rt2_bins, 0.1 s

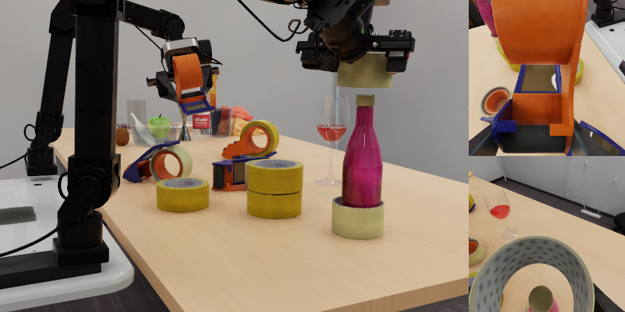R 440 -355 270, 74 53 -40, 58 -82 -2, 85. L 312 102 203, -9 -86 -51, -96 21 -17, 60. Camera -103 -1048 288, 41 89 -18, 91 -42 0

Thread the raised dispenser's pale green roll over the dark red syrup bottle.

0 128 128 123 128 129 128 129 128 128 128 128 128 128 201
